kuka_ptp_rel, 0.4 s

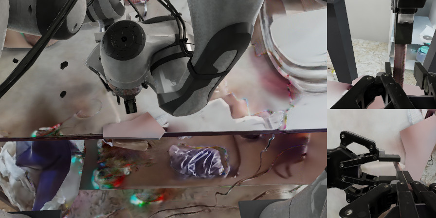R joints 47 16 -5 -142 -63 169 2, 359 54 169, 34 6 -94, -93 -16 -34, 5. L joints -21 63 6 -77 -29 72 -16, 384 63 123, -93 -15 -33, -16 99 1, 40. Camera -108 0 833, 54 -5 -84, -5 -100 3

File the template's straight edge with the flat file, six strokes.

R: PTP_REL {A1 0.13, A2 0.00, A3 -0.09, A4 -0.01, A5 0.04, A6 0.02, A7 -0.01}
R: GRIP(0.0)
L: PTP_REL {A1 0.04, A2 -0.13, A3 0.04, A4 -0.18, A5 0.04, A6 -0.04, A7 0.06}
L: GRIP(40.4)
